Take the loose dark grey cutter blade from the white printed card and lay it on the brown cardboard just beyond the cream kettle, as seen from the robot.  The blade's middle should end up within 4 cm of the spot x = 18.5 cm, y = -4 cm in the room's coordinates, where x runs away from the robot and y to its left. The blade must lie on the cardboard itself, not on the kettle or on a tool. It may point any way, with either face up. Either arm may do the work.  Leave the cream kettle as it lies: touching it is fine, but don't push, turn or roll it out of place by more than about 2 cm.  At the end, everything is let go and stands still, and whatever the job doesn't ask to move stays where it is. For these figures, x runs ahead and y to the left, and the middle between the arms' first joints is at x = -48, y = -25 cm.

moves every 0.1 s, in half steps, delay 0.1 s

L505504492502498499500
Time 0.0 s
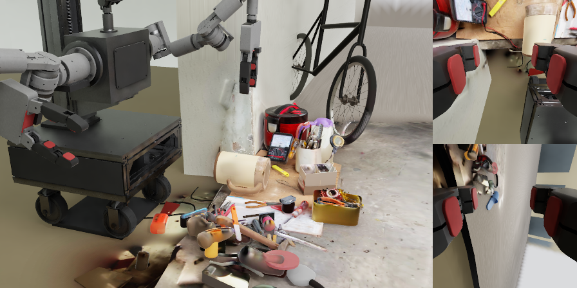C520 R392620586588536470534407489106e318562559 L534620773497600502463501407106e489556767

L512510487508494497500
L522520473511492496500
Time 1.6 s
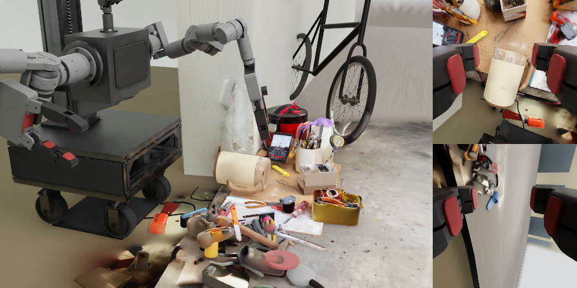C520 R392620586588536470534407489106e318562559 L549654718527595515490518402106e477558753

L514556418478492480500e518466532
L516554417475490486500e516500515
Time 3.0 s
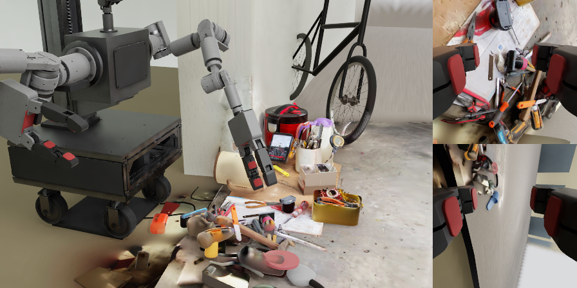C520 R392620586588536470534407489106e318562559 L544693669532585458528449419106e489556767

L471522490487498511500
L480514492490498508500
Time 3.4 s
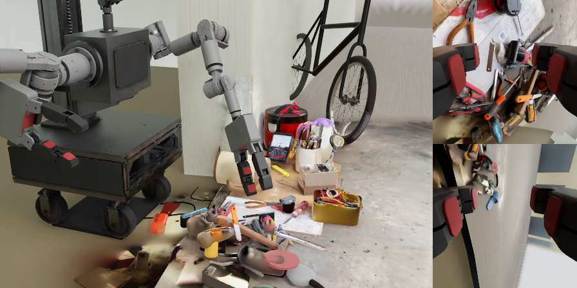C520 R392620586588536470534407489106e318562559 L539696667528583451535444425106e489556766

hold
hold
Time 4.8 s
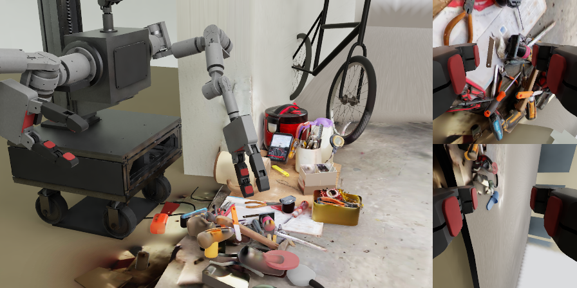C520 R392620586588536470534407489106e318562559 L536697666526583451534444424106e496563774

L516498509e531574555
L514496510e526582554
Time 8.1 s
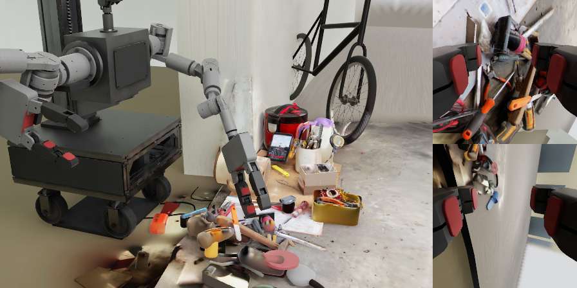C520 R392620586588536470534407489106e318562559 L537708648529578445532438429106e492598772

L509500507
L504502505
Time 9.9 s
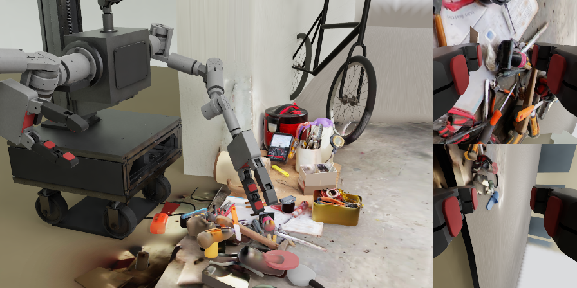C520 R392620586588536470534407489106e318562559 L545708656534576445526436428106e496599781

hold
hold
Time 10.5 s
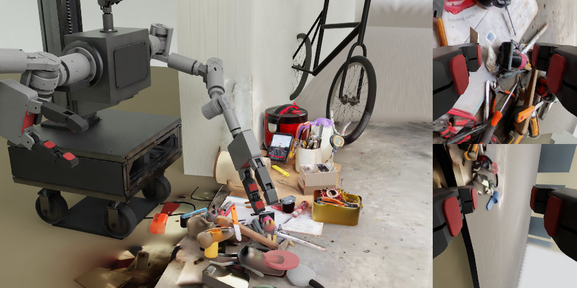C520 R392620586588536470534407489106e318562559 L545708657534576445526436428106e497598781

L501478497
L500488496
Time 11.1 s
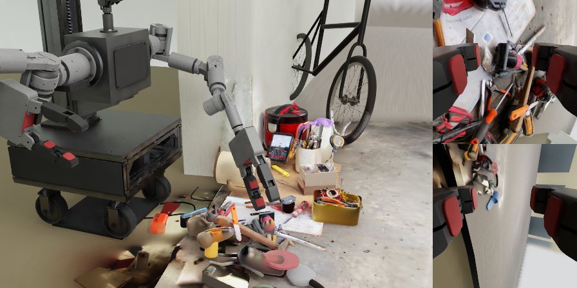C520 R392620586588536470534407489106e318562559 L547704655533576445530436430106e496596779

L499516492
L497516497
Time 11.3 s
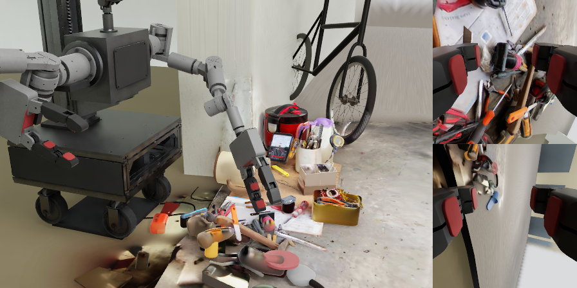C520 R392620586588536470534407489106e318562559 L547706654533577445531436430106e496597778

L500512500
L500510500
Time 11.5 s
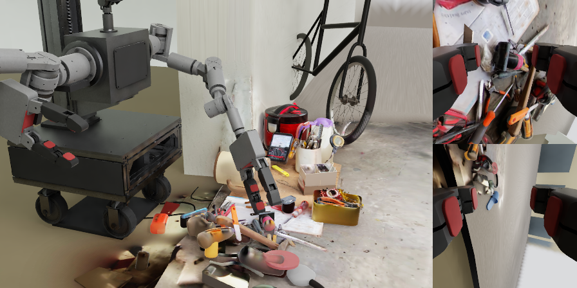C520 R392620586588536470534407489106e318562559 L547708654532577445532436430106e495597777

L503506503
L503502509
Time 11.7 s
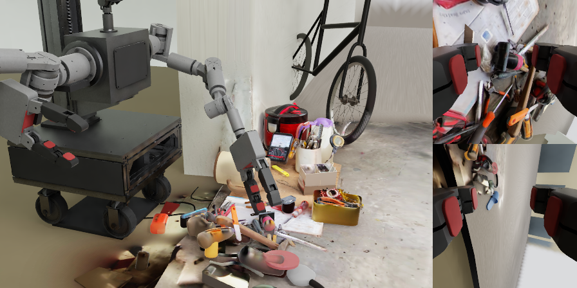C520 R392620586588536470534407489106e318562559 L547708653532577444531436430106e495598777

L508500516498500501500
L511498519496500501500
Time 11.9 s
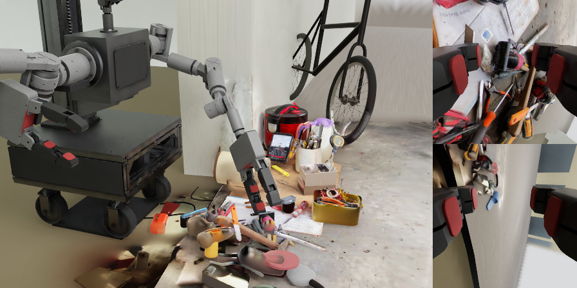C520 R392620586588536470534407489106e318562559 L546708654531576444532436430106e496598779

L514498520
L516500520497498499500
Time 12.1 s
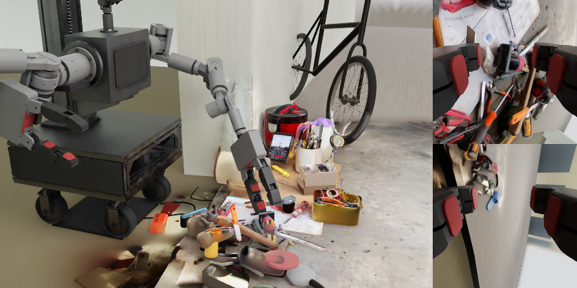C520 R392620586588536470534407489106e318562559 L548708656531576443532435431106e497598781

L515498518
L517498517499500498500
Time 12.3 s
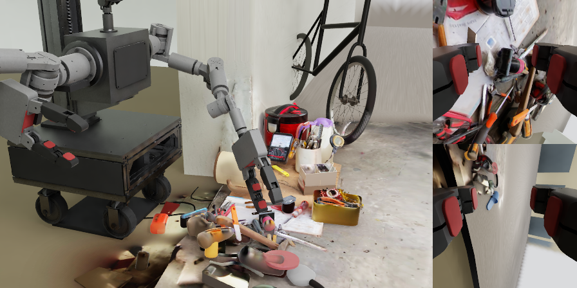C520 R392620586588536470534407489106e318562559 L549708658532575442532434432106e498599784

L518500515499502498500
L518498515
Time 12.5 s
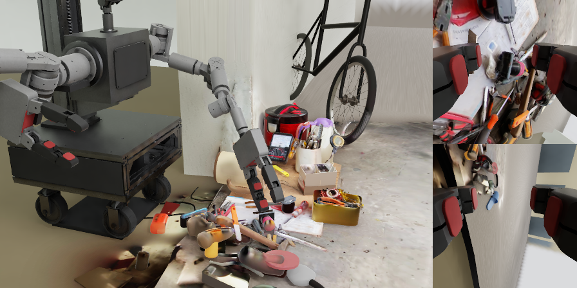C520 R392620586588536470534407489106e318562559 L551708660532575442531434432106e498599786

L518498515499500498500
L520500514499500496500
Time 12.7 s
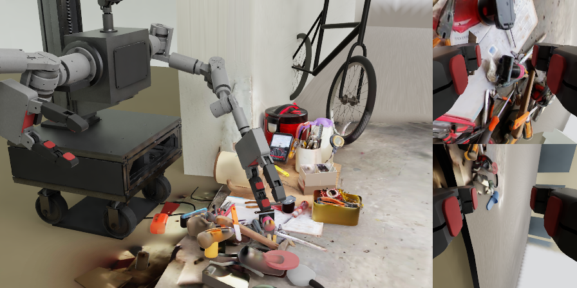C520 R392620586588536470534407489106e318562559 L553707661533575442530434432106e499599787

L522500513
L523500515499500498500
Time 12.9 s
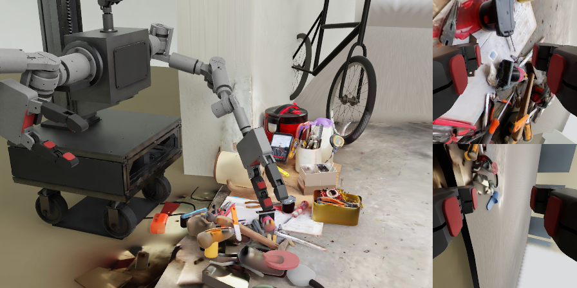C520 R392620586588536470534407489106e318562559 L555707663533574441530433432106e499599789

L523500515499500496500
L523500515
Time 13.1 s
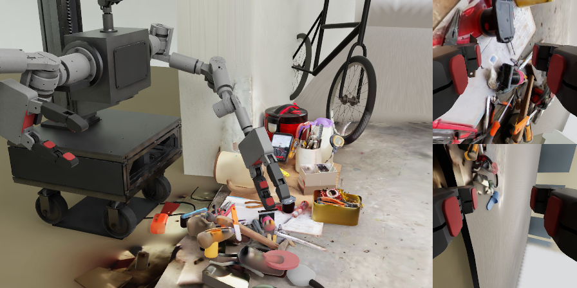C520 R392620586588536470534407489106e318562559 L557707664534573441529432433106e500599790

L519500512
L519500510499498498500
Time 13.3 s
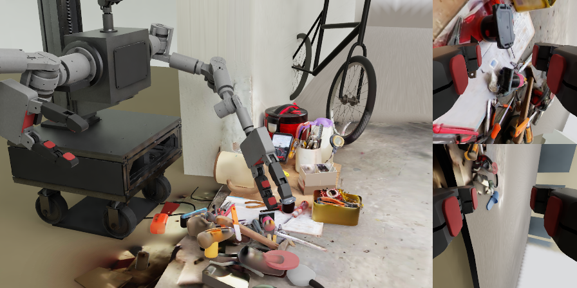C520 R392620586588536470534407489106e318562559 L559707665535573441528432433106e500599791

L514500508
L508500505
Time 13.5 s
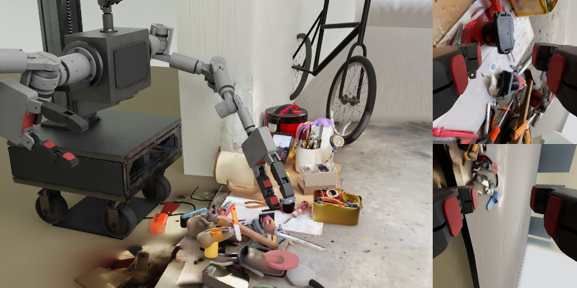C520 R392620586588536470534407489106e318562559 L561707666535572441529431433106e500599792

L506500504
hold
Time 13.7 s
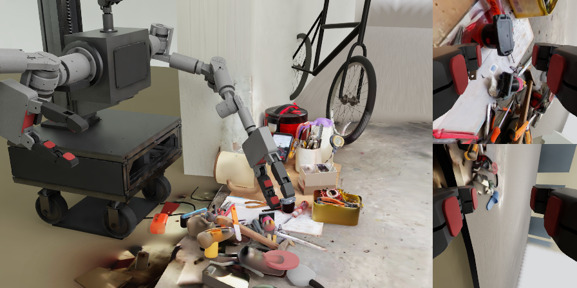C520 R392620586588536470534407489106e318562559 L562707667536572441528431433106e500599792

hold
hold
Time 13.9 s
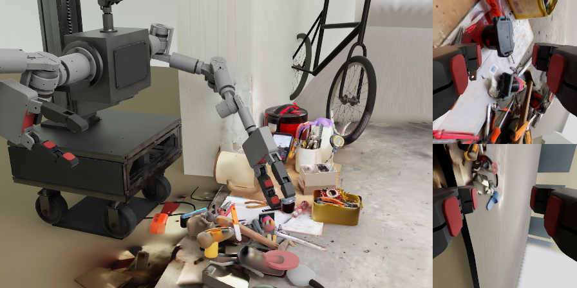C520 R392620586588536470534407489106e318562559 L562707667536572441528431433106e500599792

L500486500
L500470500
L496476495
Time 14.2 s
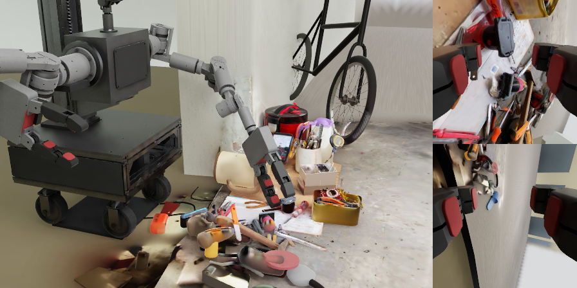C520 R392620586588536470534407489106e318562559 L562706668536573441528432433106e501598792

L493486492
L483498478506500500500
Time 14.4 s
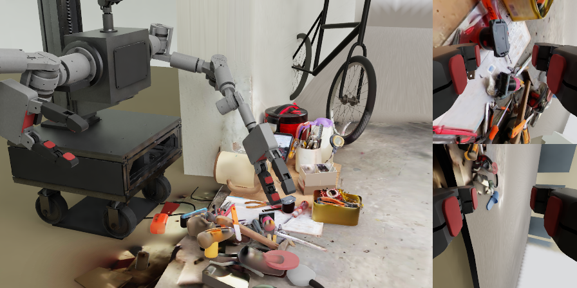C520 R392620586588536470534407489106e318562559 L562703667536573441529432433106e501597792

L475506467509502501500
L470512464509502501500
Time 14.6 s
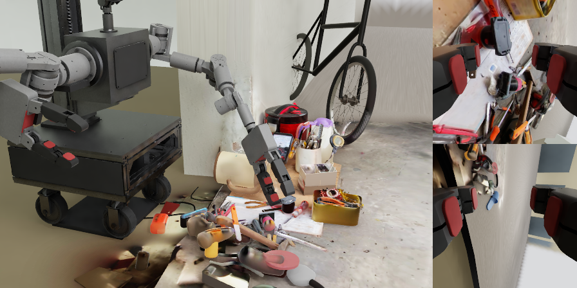C520 R392620586588536470534407489106e318562559 L561704666536575444529434431106e500596789

L469514462509500501500
L483516478
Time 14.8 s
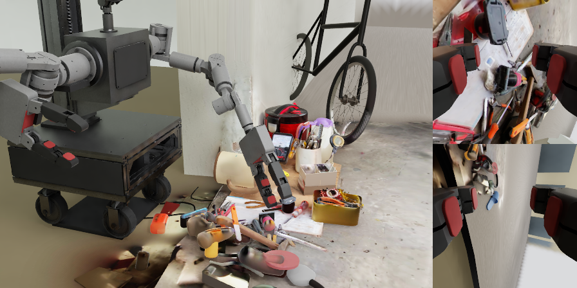C520 R392620586588536470534407489106e318562559 L558705662535576446528436428106e498595782

L491516493
L497512499
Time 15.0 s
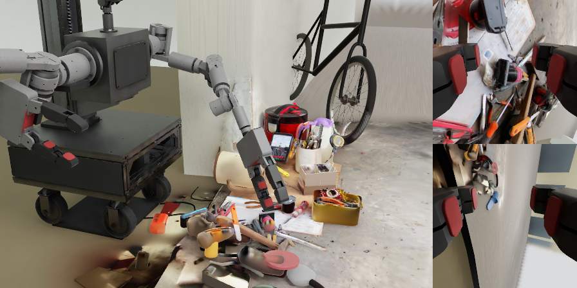C520 R392620586588536470534407489106e318562559 L555707659535577447528437428106e496595778

L500512500
L501506504
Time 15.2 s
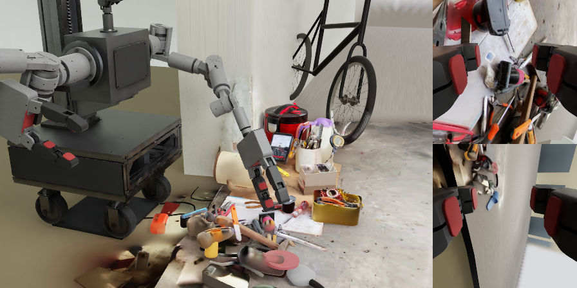C520 R392620586588536470534407489106e318562559 L556708659535577447529437428106e496596778

L502500510498500501500
L510498515496498501500
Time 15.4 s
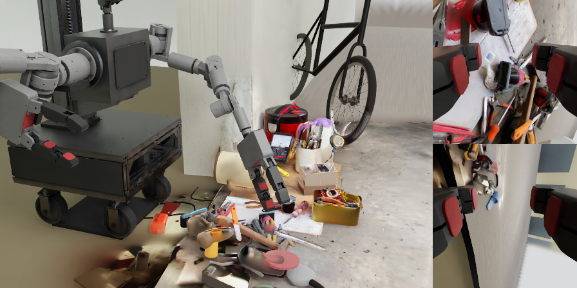C520 R392620586588536470534407489106e318562559 L556708659535577446528437428106e496596779

L518498519494498502500
L521498516495498504500
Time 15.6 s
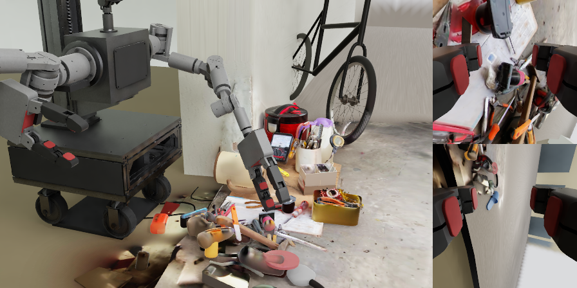C520 R392620586588536470534407489106e318562559 L557708661535576445530436429106e497596781

L525498514
L524498513496500501500
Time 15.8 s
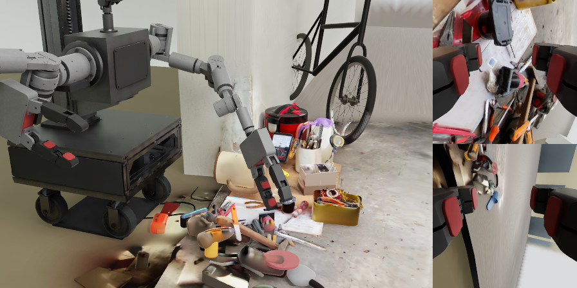C520 R392620586588536470534407489106e318562559 L559708663534576444530435430106e498596783

L524498513
L521498509
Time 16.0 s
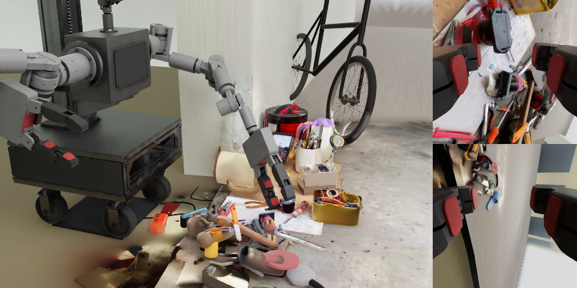C520 R392620586588536470534407489106e318562559 L562707664534575444530434431106e499596784

L517498506
L515500505499502498500
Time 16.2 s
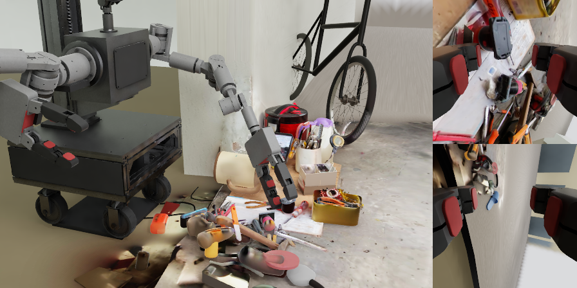C520 R392620586588536470534407489106e318562559 L565707666534575443530434431106e499596785

L515500505
L512502504503502497500
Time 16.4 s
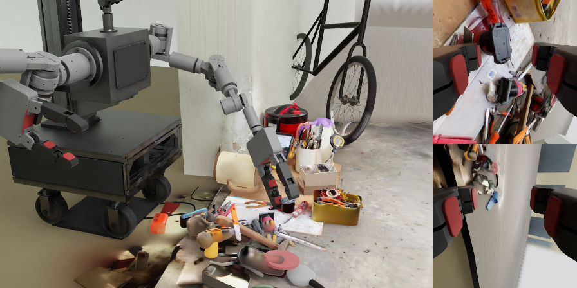C520 R392620586588536470534407489106e318562559 L566707666534575443529434431106e499596785

L513502506504504494500
L515502507504504494500
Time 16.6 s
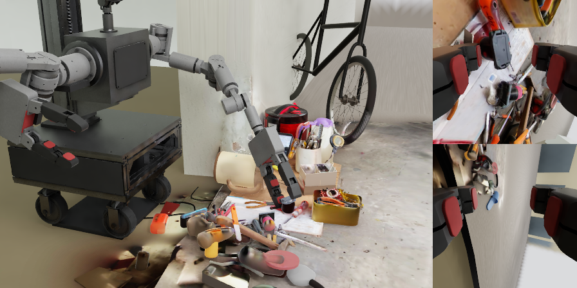C520 R392620586588536470534407489106e318562559 L569707667535575444527434430106e499596784

L515500507504504494500
L513500506504506492500
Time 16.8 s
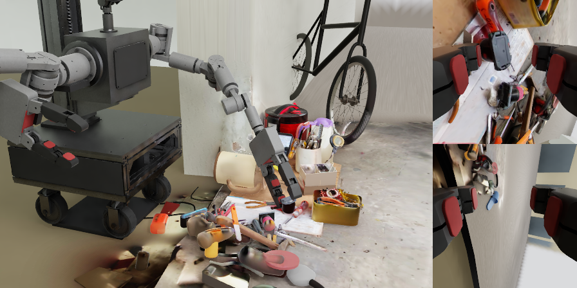C520 R392620586588536470534407489106e318562559 L569707667536575444525435429106e498596784

L514502508504506492500
L515500505506506493500
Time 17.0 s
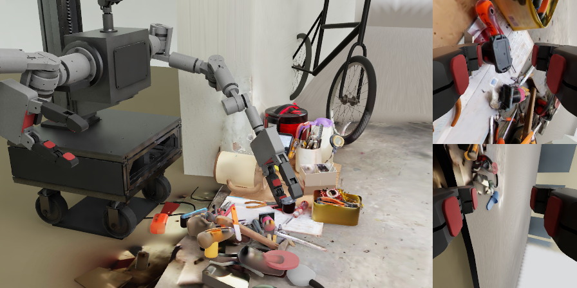C520 R392620586588536470534407489106e318562559 L570707668537574444522435428106e498596783

L515500505506506493500
L511500502504506492500
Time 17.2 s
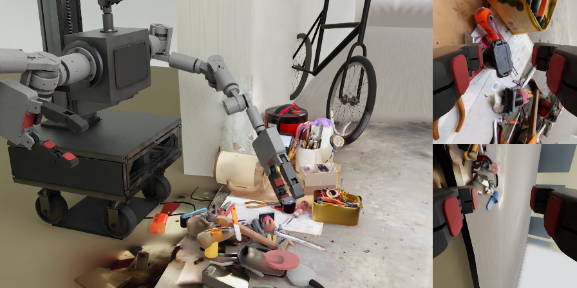C520 R392620586588536470534407489106e318562559 L573707669538575445518436425106e498596783

L515500505504506492500
L515500507504508492500
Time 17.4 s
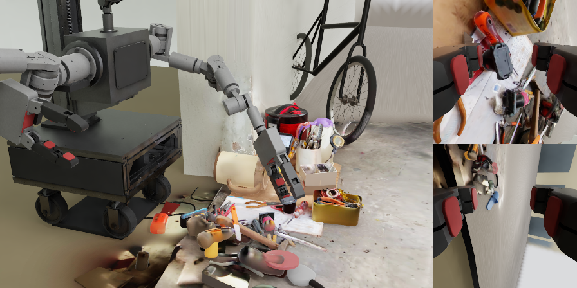C520 R392620586588536470534407489106e318562559 L574707669538574445515436424106e498596782

L516500509504508492500
L514500508504506494500
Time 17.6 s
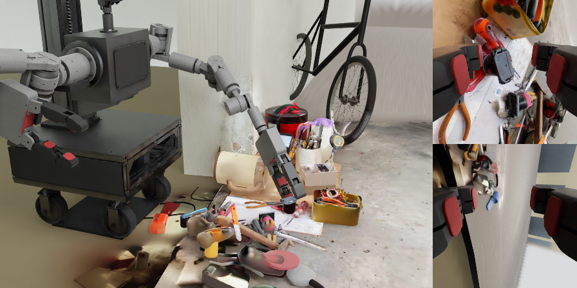C520 R392620586588536470534407489106e318562559 L576707670539574445510437423106e498597783

L514500508504506494500
L509500507502504495500
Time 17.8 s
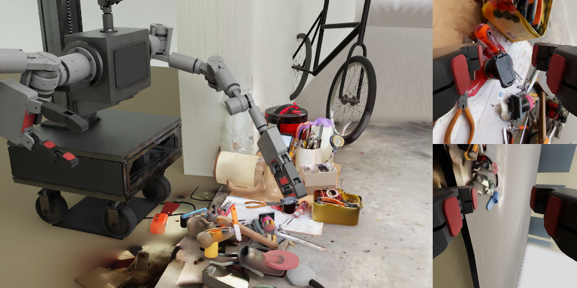C520 R392620586588536470534407489106e318562559 L577707671540574446508438422106e498597783

L506500504
L505500502
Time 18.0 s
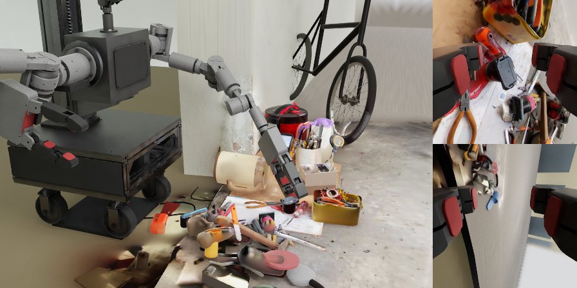C520 R392620586588536470534407489106e318562559 L578707671540574446506438421106e498597783

hold
hold
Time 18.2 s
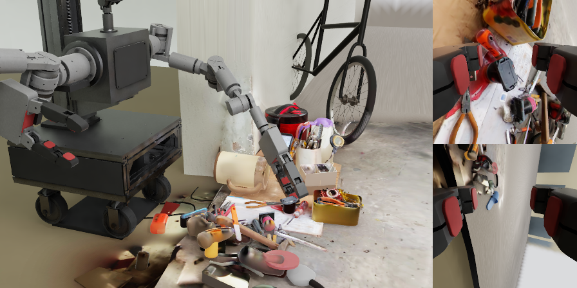C520 R392620586588536470534407489106e318562559 L579707672540574446506439421106e498597783

hold
L501500502501506497500
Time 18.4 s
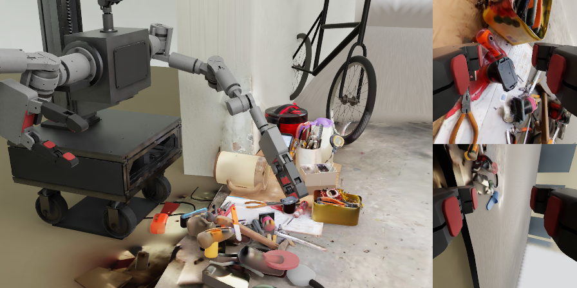C520 R392620586588536470534407489106e318562559 L579707672540574446506439421106e498597783

L501500504502510495500
L504502505502512495500
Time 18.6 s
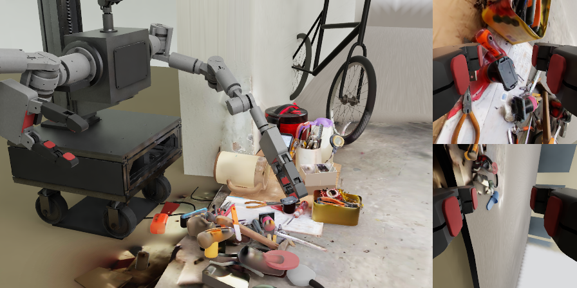C520 R392620586588536470534407489106e318562559 L579707672540573445502439421106e498598783

L509504507502514495500
L505506509502512495500
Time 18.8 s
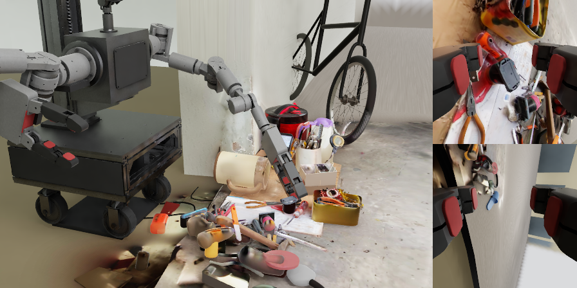C520 R392620586588536470534407489106e318562559 L580707672539573444497440420106e498598784

L503506509502512495500
L502504512502512495500
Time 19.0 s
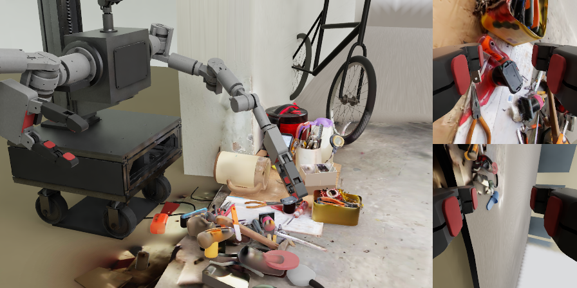C520 R392620586588536470534407489106e318562559 L581708673538573443492441420106e498600785

L498504511500510496500
L497502510501508497500
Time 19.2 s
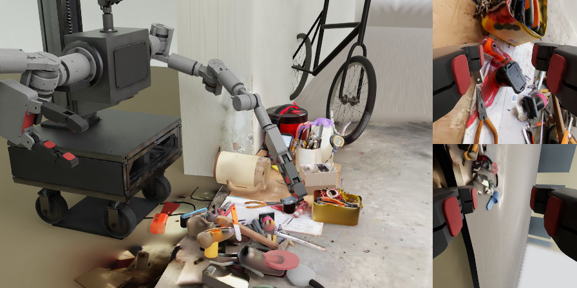C520 R392620586588536470534407489106e318562559 L581708675537572441486442420105e498601787

L499500509502506499500
L498502505
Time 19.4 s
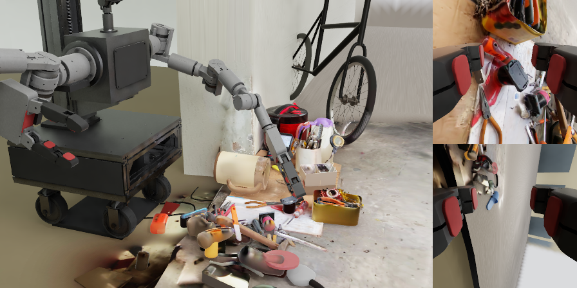C520 R392620586588536470534407489106e318562559 L581708676536572441484442420105e498602788

hold
hold
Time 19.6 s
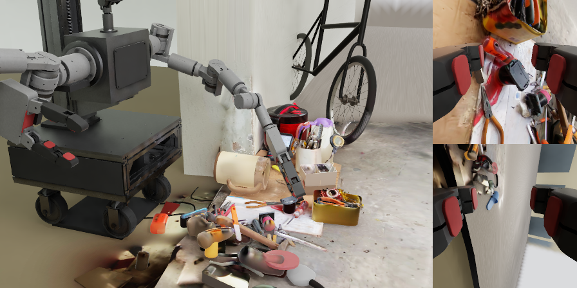C520 R392620586588536470534407489106e318562559 L581708676536572441484442420105e498602788

hold
L500482500
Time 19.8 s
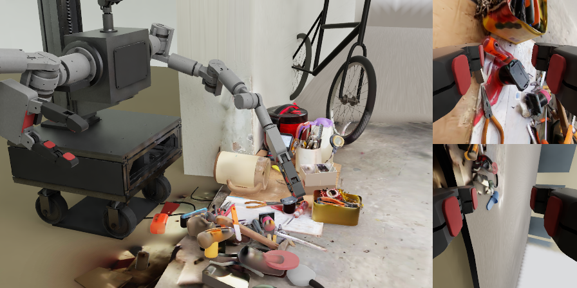C520 R392620586588536470534407489106e318562559 L581708676536572441484442420105e498601788

L500466500
L501472497498498501500
